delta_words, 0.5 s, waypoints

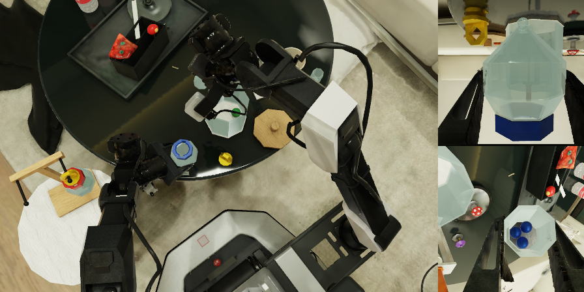R -38 722 380, -44 83 33, -75 -54 38, 31. L -95 896 248, 65 57 50, -61 0 79, 66. Camera 992, 0 96 29, 100 0 0

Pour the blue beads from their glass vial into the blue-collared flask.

R left 41 down 31 near 47 tipaway 5 ccw 20 tipright 6 close 13 L right 0 close 14
